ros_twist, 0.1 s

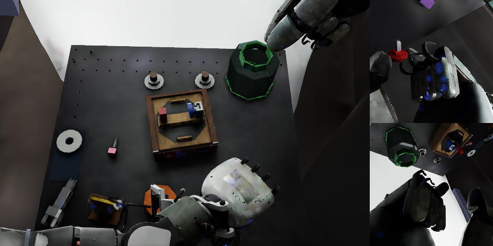R 534 -156 259, -8 97 -24, -73 11 67, 36, tips 40 102 68, 42 40 73, 23 74 2, 36 73 -13, 47 71 -29. L 307 -113 65, -28 -46 -84, 80 -59 5, 25, tips 34 -96 76, 32 -43 79, 25 -73 17, 41 -70 5, 56 -67 -8. Camera 165 -14 701, 46 -1 -89, -2 -100 0

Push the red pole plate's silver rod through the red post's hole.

right_twist: {linear: {x: 0.000, y: 0.000, z: 0.000}, angular: {x: 0.00, y: 0.00, z: 0.00}}
right_gripper: {position: 0.041}
right_thumb: {thumb_x: 0.000, thumb_y: 0.000, thumb_z: 0.000}
right_index: {index_x: 0.000, index_y: 0.000, index_z: 0.000}
right_middle: {middle_x: 0.000, middle_y: 0.000, middle_z: 0.000}
right_ring: {ring_x: 0.000, ring_y: 0.000, ring_z: 0.000}
right_little: {little_x: 0.000, little_y: 0.000, little_z: 0.000}
left_twist: {linear: {x: 0.173, y: 0.073, z: 0.125}, angular: {x: 0.12, y: -0.30, z: 0.53}}
left_gripper: {position: 0.000}
left_thumb: {thumb_x: 0.000, thumb_y: 0.000, thumb_z: 0.000}
left_index: {index_x: 0.000, index_y: 0.000, index_z: 0.000}
left_middle: {middle_x: 0.000, middle_y: 0.000, middle_z: 0.000}
left_ring: {ring_x: 0.000, ring_y: 0.000, ring_z: 0.000}
left_little: {little_x: 0.000, little_y: 0.000, little_z: 0.000}
